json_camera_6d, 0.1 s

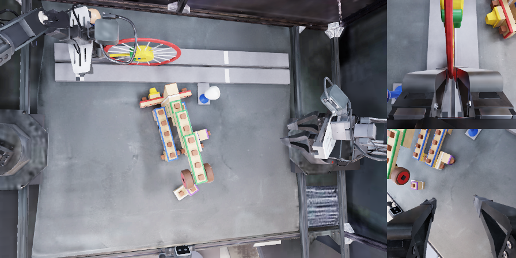R 240 11 721, -77 -3 64, 54 -57 62, 50. L -232 -200 753, 36 3 93, 5 100 -5, 4. Camera 870, 27 -7 -96
{"right": {"position": [0.240, 0.011, 0.721], "rotation": [-0.350, -0.819, -0.454, 0.537, -0.573, 0.619], "gripper": 0.050}, "left": {"position": [-0.232, -0.200, 0.753], "rotation": [0.933, -0.067, -0.353, 0.052, 0.997, -0.053], "gripper": 0.004}}

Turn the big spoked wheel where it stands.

{"right": {"position": [0.240, 0.011, 0.721], "rotation": [-0.350, -0.820, -0.454, 0.537, -0.572, 0.620], "gripper": 0.050}, "left": {"position": [-0.229, -0.200, 0.751], "rotation": [0.941, -0.069, -0.331, 0.053, 0.997, -0.057], "gripper": 0.000}}
